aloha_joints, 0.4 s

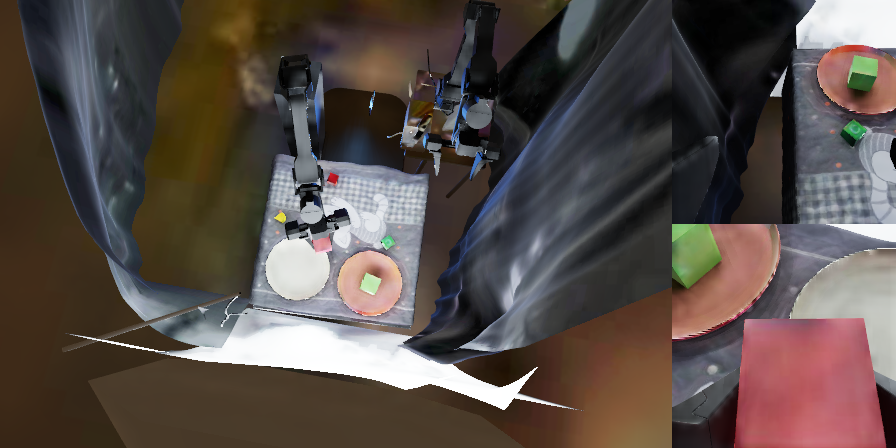R joints 17 126 97 -15 -6 -5, 557 -62 86, 64 30 -71, 41 -91 -1, 45. L joints 0 68 75 -44 -1 -1, 349 252 299, 79 1 -61, 2 -100 0, 85. Camera 747 9 1439, -18 -3 -98, -17 99 0
[-0.005, 1.191, 1.301, -0.767, -0.022, -0.011, 0.99, 0.293, 2.203, 1.687, -0.270, -0.104, -0.082, 0.52]

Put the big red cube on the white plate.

[-0.005, 1.191, 1.301, -0.767, -0.022, -0.011, 1.00, 0.204, 2.461, 2.075, -0.394, 0.004, 0.016, 0.33]
